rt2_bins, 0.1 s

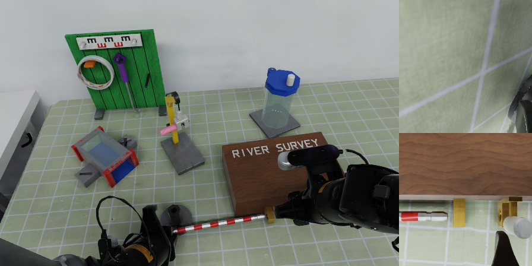R 267 -141 88, 42 5 -91, 14 -99 1, 37. L 250 118 25, 65 -26 -72, 76 11 64, 10. Camera 18 34 588, 66 3 -75, -1 -100 -5

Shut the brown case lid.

0 127 128 130 128 128 128 157 128 128 128 128 128 128 255
